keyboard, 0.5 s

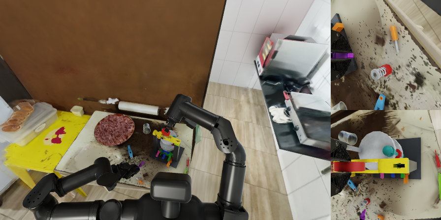R 26 835 602, -24 97 10, -42 -1 -91, 18. L -177 1051 434, 28 84 45, -70 -14 70, 9. Camera 1207, 1 73 68, 100 -2 0

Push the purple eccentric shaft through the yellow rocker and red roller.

R> x18 L> d19 r16 w6 q1 l2 x9
